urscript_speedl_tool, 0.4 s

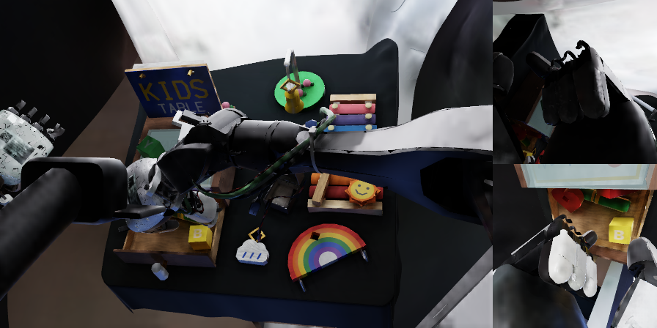R -238 650 363, 17 98 1, 98 -17 -4, 43, tips 12 101 76, 12 33 81, 17 73 10, 36 72 1, 51 71 -11. L -498 583 492, 7 92 38, 59 -35 73, 16, tips 39 -92 71, 37 -48 74, 22 -73 14, 35 -72 0, 48 -70 -14. Camera 724, -18 80 57, 98 22 0

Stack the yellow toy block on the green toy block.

speedl(in_tool([0.001, -0.004, 0.018, 0.00, 0.00, -0.01]), a=5) # right
rq_move(150) # right
set_thumb([0.000, 0.000, 0.000]) # right
set_index([0.000, 0.000, 0.000]) # right
set_middle([0.000, 0.000, 0.000]) # right
set_ring([0.000, 0.000, 0.000]) # right
set_little([0.000, 0.000, 0.000]) # right
speedl(in_tool([0.000, 0.000, 0.000, 0.00, 0.00, 0.00]), a=5) # left
rq_move(196) # left
set_thumb([0.000, 0.000, 0.000]) # left
set_index([0.000, 0.000, 0.000]) # left
set_middle([0.000, 0.000, 0.000]) # left
set_ring([0.000, 0.000, 0.000]) # left
set_little([0.000, 0.000, 0.000]) # left
